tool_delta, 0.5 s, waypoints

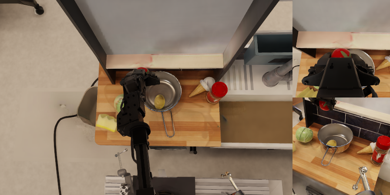R -58 636 202, 2 81 58, 100 -2 -1, 39. Camera 785, -7 97 22, 100 7 0

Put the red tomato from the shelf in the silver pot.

R464522528501493501494
